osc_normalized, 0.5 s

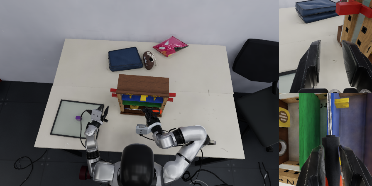R 286 -33 215, 88 40 -26, 27 3 96, 22. L 341 196 116, 94 -31 -14, -31 -95 1, 27. Camera -18 10 1096, 42 -1 -91, 3 -100 2

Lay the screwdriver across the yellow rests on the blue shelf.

[0.093, 0.016, 0.153, -0.066, -0.307, 0.053, 0.81, 0.000, 0.000, 0.000, 0.000, 0.000, 0.000, 0.33]
